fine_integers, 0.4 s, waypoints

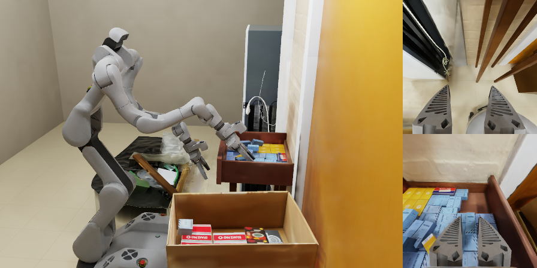R 722 -107 36, 69 2 -72, 3 -100 0, 50. L 446 243 -227, 50 1 -87, 0 -100 -1, 119. Base. Camera 701 -1860 811, -13 93 -34, 99 14 0
72172,-10741,3638,-29092,-442,-11673,5032,44594,24280,-22748,-30279,-1,-8051,11864,0,0,0

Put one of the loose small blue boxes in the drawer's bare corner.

72305,-10530,3188,-29091,-413,-11508,3860,44569,24281,-22756,-30280,-1,-8048,11842,-10,-24,0
